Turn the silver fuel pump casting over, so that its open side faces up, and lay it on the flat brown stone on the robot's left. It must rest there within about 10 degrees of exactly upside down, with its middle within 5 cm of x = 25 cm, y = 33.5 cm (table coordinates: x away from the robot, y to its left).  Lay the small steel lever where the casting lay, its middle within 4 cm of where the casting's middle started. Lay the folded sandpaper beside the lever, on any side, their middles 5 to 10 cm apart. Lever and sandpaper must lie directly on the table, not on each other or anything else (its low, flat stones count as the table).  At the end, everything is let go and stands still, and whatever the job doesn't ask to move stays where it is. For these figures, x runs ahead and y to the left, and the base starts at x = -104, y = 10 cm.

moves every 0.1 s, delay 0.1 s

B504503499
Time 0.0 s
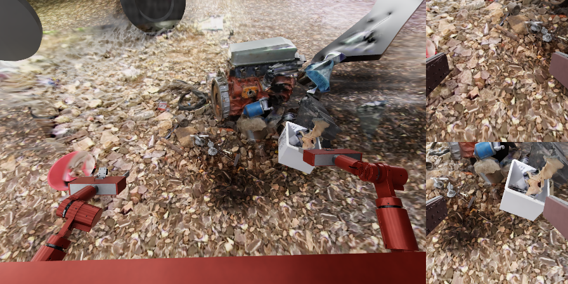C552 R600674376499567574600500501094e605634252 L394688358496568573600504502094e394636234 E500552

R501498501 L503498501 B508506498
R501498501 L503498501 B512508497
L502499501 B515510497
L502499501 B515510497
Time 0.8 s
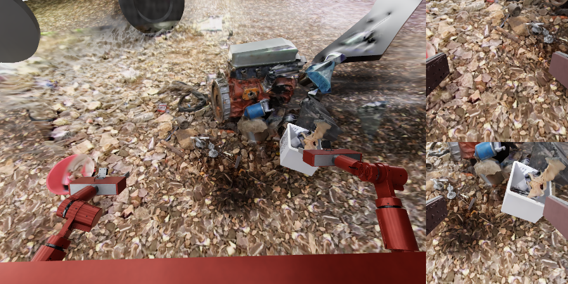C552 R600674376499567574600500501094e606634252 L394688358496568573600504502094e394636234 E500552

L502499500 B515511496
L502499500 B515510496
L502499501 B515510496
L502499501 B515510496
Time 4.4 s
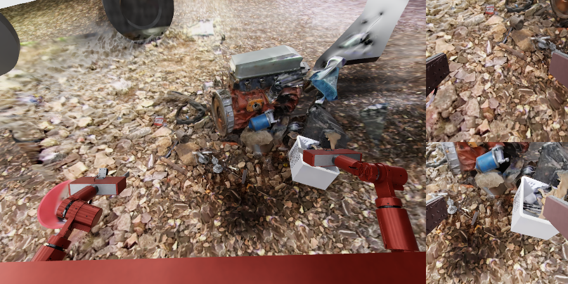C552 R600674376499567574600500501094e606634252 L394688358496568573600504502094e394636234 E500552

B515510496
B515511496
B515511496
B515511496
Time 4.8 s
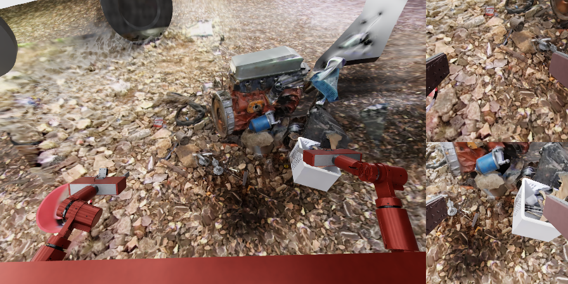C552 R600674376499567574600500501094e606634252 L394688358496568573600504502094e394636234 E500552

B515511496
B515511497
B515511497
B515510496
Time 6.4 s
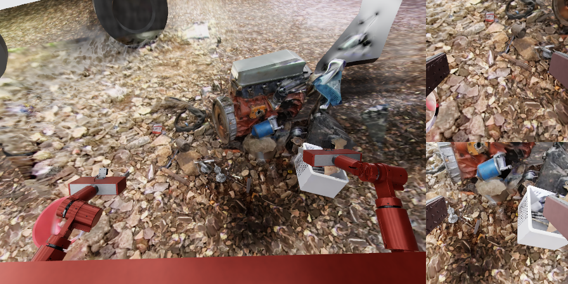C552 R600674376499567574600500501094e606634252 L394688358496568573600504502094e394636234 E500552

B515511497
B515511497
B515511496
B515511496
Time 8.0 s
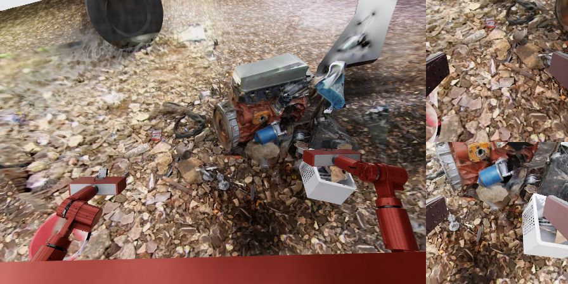C552 R600674376499567574600500501094e606634252 L394688358496568573600504502094e394636234 E500552

B515510496
B515511496
B515511496
B515511496
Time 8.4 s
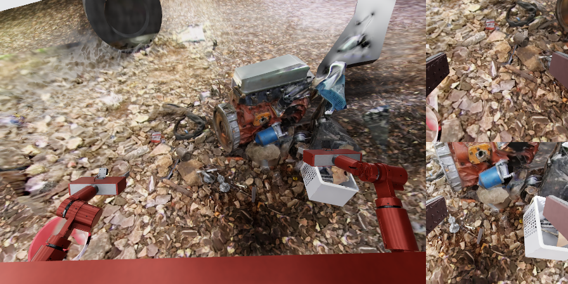C552 R600674376499567574600500501094e606634252 L394688358496568573600504502094e394636234 E500552

B515511496
B515511496
B515511496
B515511496
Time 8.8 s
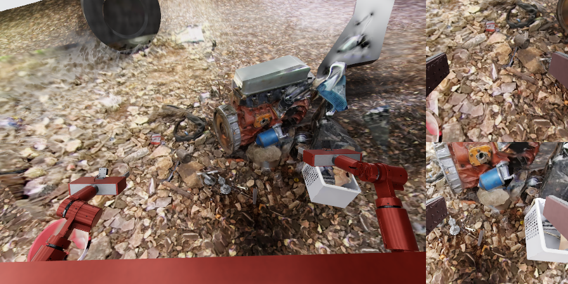C552 R600674376499567574600500501094e606634252 L394688358496568573600504502094e394636234 E500552

B515510496
B515510497
B515510497
B515511496
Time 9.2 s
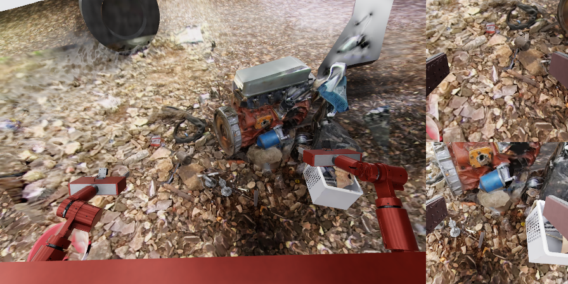C552 R600674376499567574600500501094e606634252 L394688358496568573600504502094e394636234 E500552

B515511496
B515511496
B515511496
B515511496
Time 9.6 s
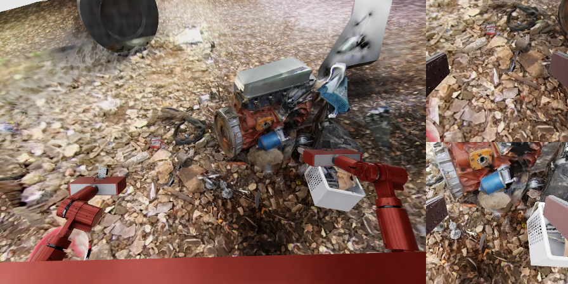C552 R600674376499567574600500501094e606634252 L394688358496568573600504502094e394636234 E500552

B515511496
B515511496
B515510496
B515510496
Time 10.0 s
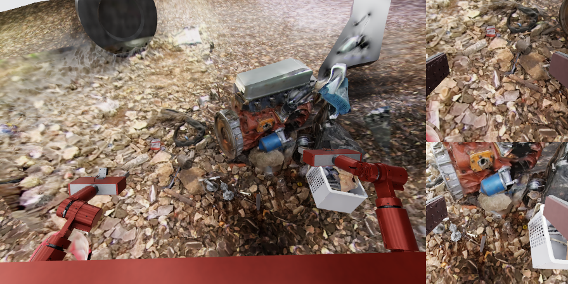C552 R600674376499567574600500501094e606634252 L394688358496568573600504502094e394636234 E500552

B515510496
B515511496
B515511496
B515511496
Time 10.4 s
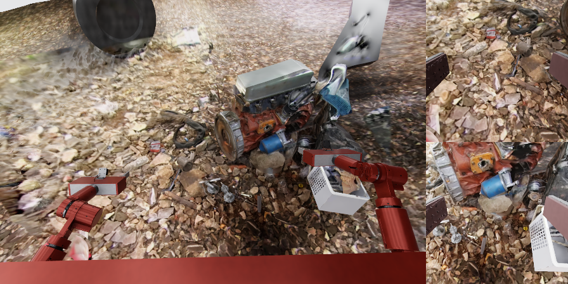C552 R600674376499567574600500501094e606634252 L394688358496568573600504502094e394636234 E500552

B515511496
B515511497
B515511497
B515511496
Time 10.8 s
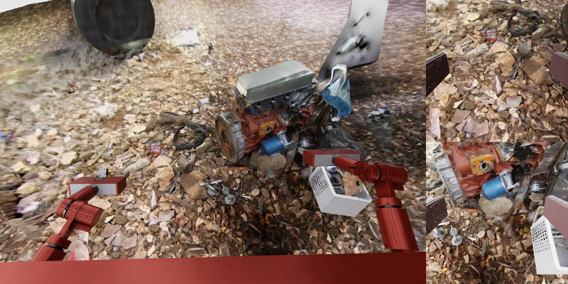C552 R600674376499567574600500501094e606634252 L394688358496568573600504502094e394636234 E500552

B515510496
B515510496
B514510496
B514511496
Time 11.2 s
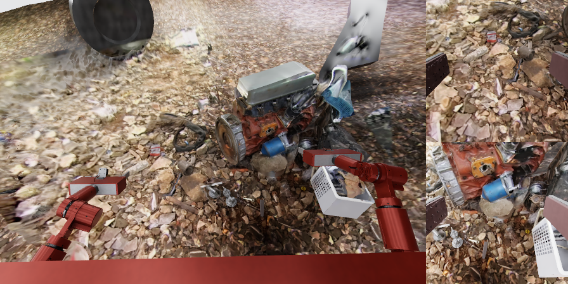C552 R600674376499567574600500501094e606634252 L394688358496568573600504502094e394636234 E500552

B515511496
B515511496
B515511496
B515511496
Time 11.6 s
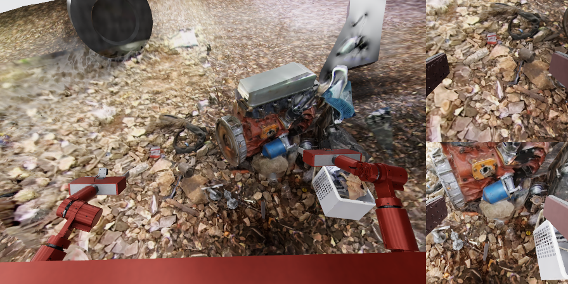C552 R600674376499567574600500501094e606634252 L394688358496568573600504502094e394636234 E500552

B515511496
B515510496
B515510497
B515510497
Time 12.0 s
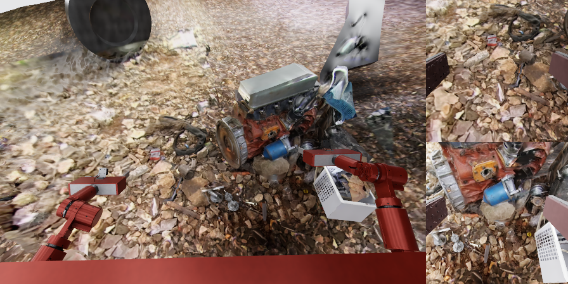C552 R600674376499567574600500501094e606634252 L394688358496568573600504502094e394636234 E500552

B515511496
B515511496
B515511496
B515511496
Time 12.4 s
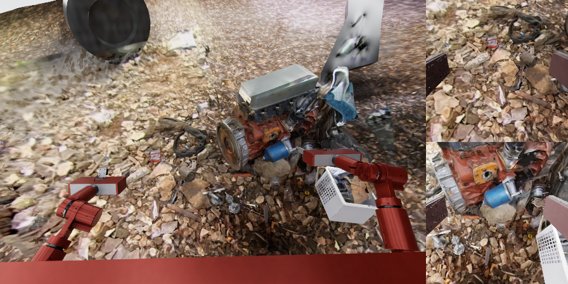C552 R600674376499567574600500501094e606634252 L394688358496568573600504502094e394636234 E500552

B515511496
B515511496
B515511496
B515511496
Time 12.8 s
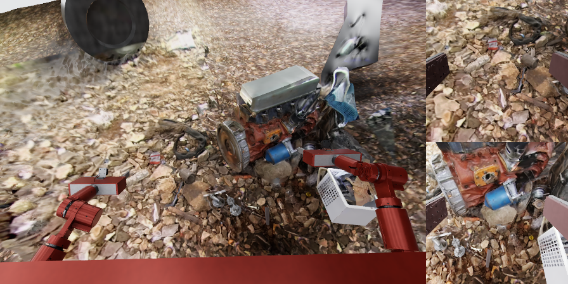C552 R600674376499567574600500501094e606634252 L394688358496568573600504502094e394636234 E500552

B515510496
B515510496
B514510496
B514511496
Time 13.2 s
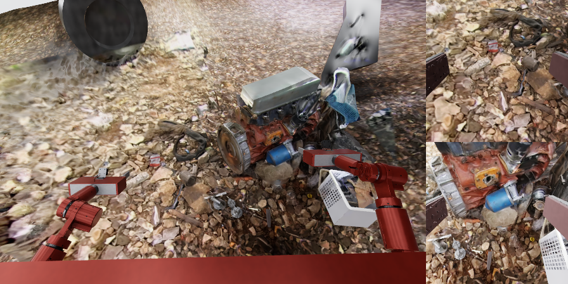C552 R600674376499567574600500501094e606634252 L394688358496568573600504502094e394636234 E500552

B514511497
B515511496
B515511496
B515511496
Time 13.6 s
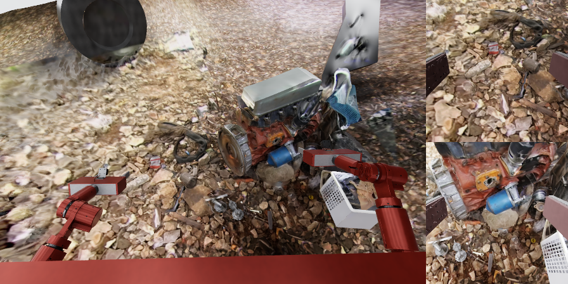C552 R600674376499567574600500501094e606634252 L394688358496568573600504502094e394636234 E500552

B515511496
B515511496
B515510496
B515510496
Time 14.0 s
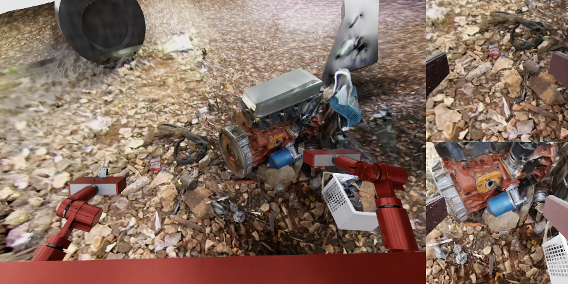C552 R600674376499567574600500501094e606634252 L394688358496568573600504502094e394636234 E500552

B515510496
B515511496
B515511496
B515511496
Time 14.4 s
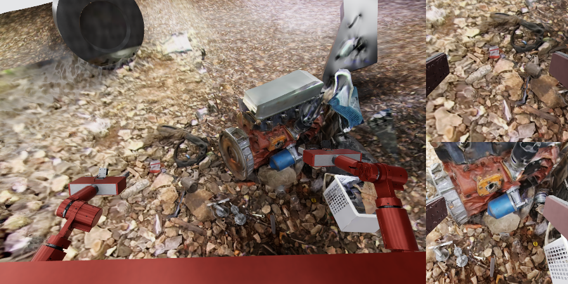C552 R600674376499567574600500501094e606634252 L394688358496568573600504502094e394636234 E500552

B515511497
B515511497
B515511496
B515511496
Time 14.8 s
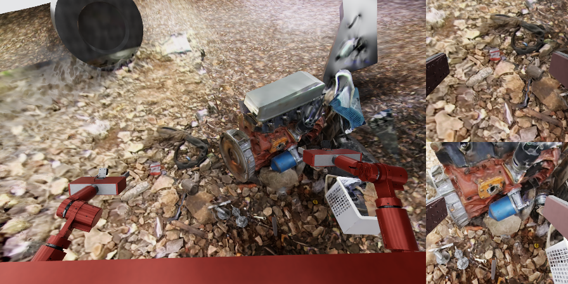C552 R600674376499567574600500501094e606634252 L394688358496568573600504502094e394636234 E500552

B515511496
B514510496
B514510496
B514510496
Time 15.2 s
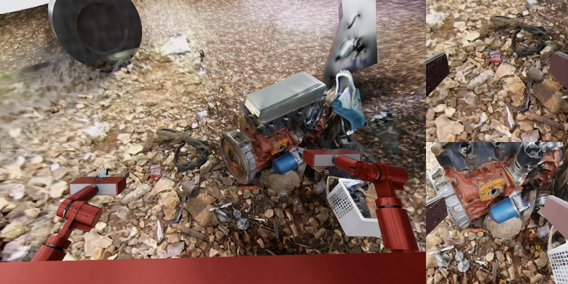C552 R600674376499567574600500501094e606634252 L394688358496568573600504502094e394636234 E500552

B515511496
B515511496
B515511496
B515511496
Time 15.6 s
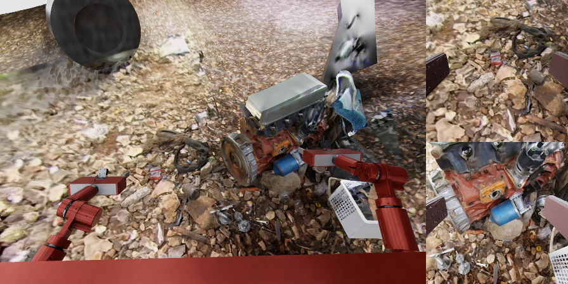C552 R600674376499567574600500501094e606634252 L394688358496568573600504502094e394636234 E500552

B515511496
B515511496
B515511496
B515511496
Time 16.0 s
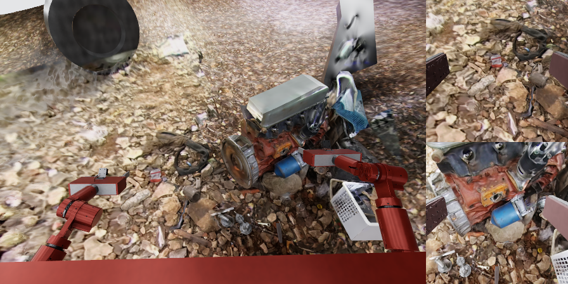C552 R600674376499567574600500501094e606634252 L394688358496568573600504502094e394636234 E500552

B515510497
B515510497
B515510496
B515511496
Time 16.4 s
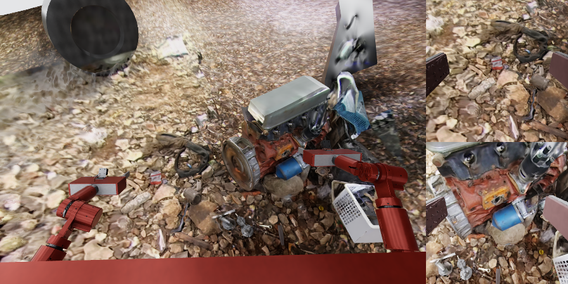C552 R600674376499567574600500501094e606634252 L394688358496568573600504502094e394636234 E500552

B515511496
B514511496
B514511496
B514511496
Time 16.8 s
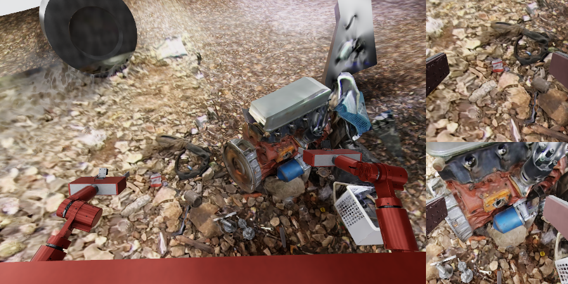C552 R600674376499567574600500501094e606634252 L394688358496568573600504502094e394636234 E500552

B515511496
B515511496
B515511496
B515511496
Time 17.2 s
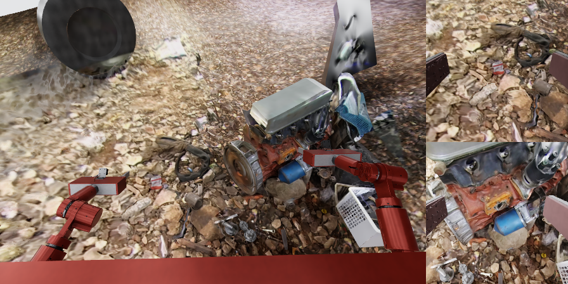C552 R600674376499567574600500501094e606634252 L394688358496568573600504502094e394636234 E500552

B515510497
B515510496
B515510496
B515511496
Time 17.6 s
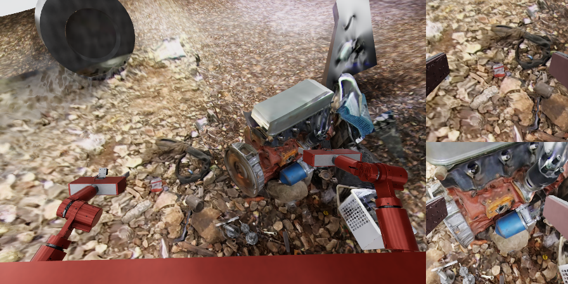C552 R600674376499567574600500501094e606634252 L394688358496568573600504502094e394636234 E500552

B515511496
B511508497
B506505499
hold
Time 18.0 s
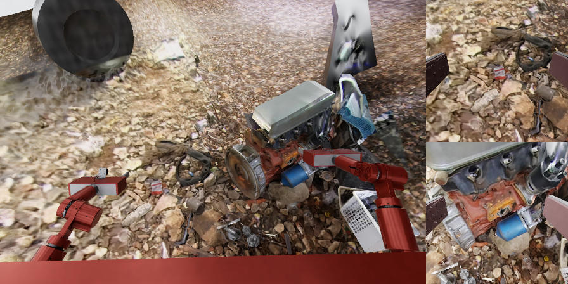C552 R600674376499567574600500501094e606634252 L394688358496568573600504502094e395636233 E500552

hold
hold
R496501497498499499500 L505496497498501498500
R492502495497498499500 L510492494497502495500
R486504491495495499500 L519486490495504491500
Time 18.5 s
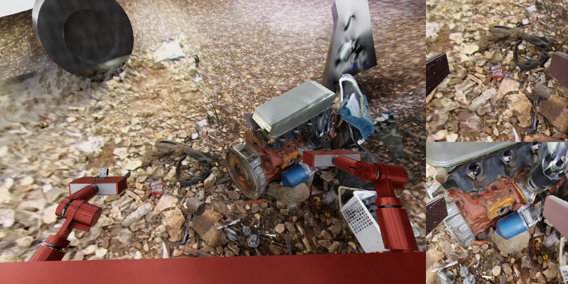C552 R599675375499569573600499502094e605634253 L397687357498570572600501501094e393636234 E500552

R481506486492493498500 L526481487492505488500
R476507483490492497500 L532475483490507485500
R473508480489491496500 L538470481489508482500
R472508479489491496500 L539469480489508481500
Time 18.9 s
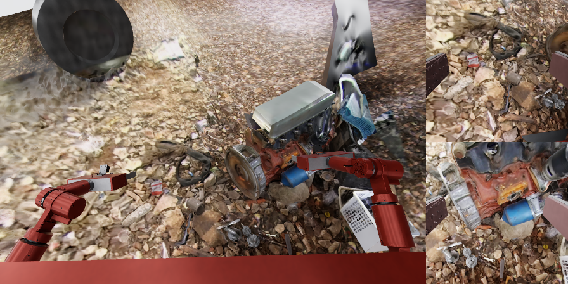C552 R590678368494578563599497513094e604633255 L409678350519576561598480494094e385634238 E500552

R472508479488491496500 L539468480488508481500
R471508480488490496500 L538468480488508482500
R471508480489490497500 L538468480489508482500
R472508480489491497500 L539469480489508482500
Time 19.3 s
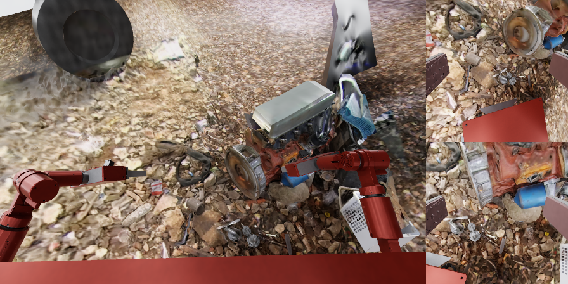C552 R578681359491588547596494528094e600632260 L427665342549576544586451489094e378631246 E500552

R472508480488491496500 L539468480488508482500
R471507479488490496500 L539467480488507481500
R471507479489490496500 L539467481489507481500
R472508480489491496500 L539468480489508481500
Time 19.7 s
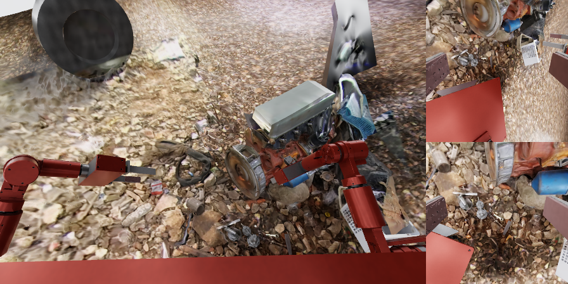C552 R566685349491595529590495543094e595631266 L444651333573564524568427491094e378629254 E500552

R472508480488491497500 L538468479488508481500
R475506482490492497500 L533472482490507484500
R479505485492493497500 L529476486492506487500
R485504490494495498500 L521482490494504490500
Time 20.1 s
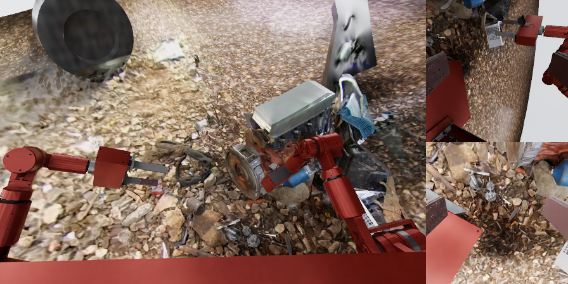C552 R555688340494599512584498554094e588628272 L460638325589545507545411498094e382629258 E500552

R490502494496496499500 L513488493496503493500
R495500496 L506495496498501497500
R498499499 L502498499
hold
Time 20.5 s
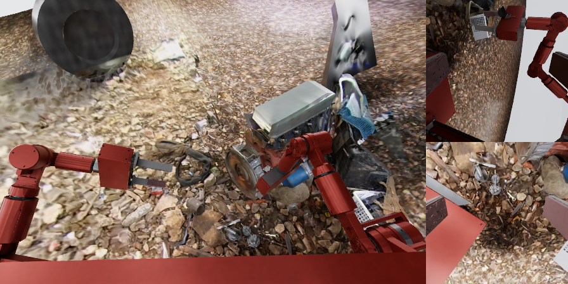C552 R551689338495600507581500558094e585627274 L465634323593537502537407501094e385630260 E500552

hold
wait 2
R500507500e500507500 L500507500e500506501
R500514500e500514500 L500514500e500513501
R500518500e500516499 L500518500e500516500
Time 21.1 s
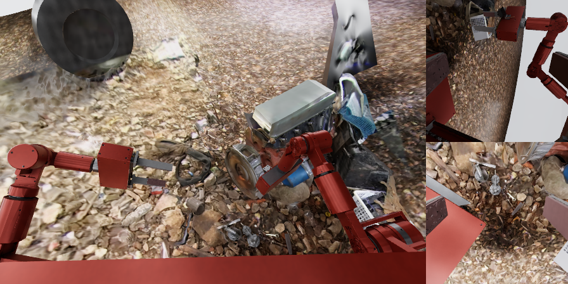C552 R551689338495600507581500559094e585627274 L465633323593538502538407501094e385630260 E500552

R501517500e500518500 L500517500e499518502
R500518500e500520500 L500518500e500519502
R500517500e500518500 L500517500e500517501
R500517500e500517500 L500517500e500517501
